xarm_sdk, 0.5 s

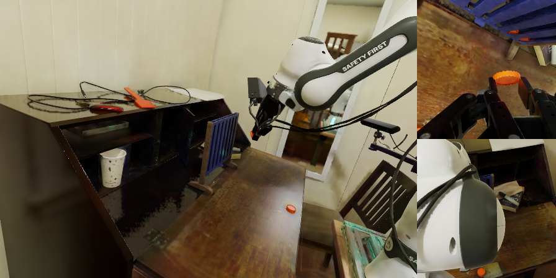R 459 -198 213, 28 -29 -91, 34 -86 38, 30. Camera 344 588 430, 33 -89 -33, -90 -39 16
arm.set_servo_cartesian([459.1, -197.5, 212.8, 157.4, -7.9, 25.1])
arm.set_gripper_position(291)

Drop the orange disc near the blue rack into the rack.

arm.set_servo_cartesian([507.9, -214.5, 270.1, 169.8, -24.7, 7.9])
arm.set_gripper_position(5)
